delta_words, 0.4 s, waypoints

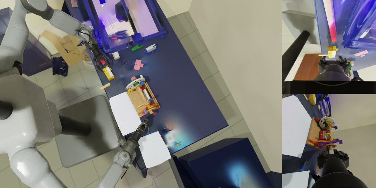R 49 1199 155, 51 21 83, 23 -97 10, 26. L -253 1282 520, 38 70 -60, 86 -2 52, 65. Camera 1344, 0 97 25, 100 0 0

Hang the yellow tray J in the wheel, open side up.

R right 0 tipaway 0 close 1 L right 13 down 29 near 23 tipaway 0
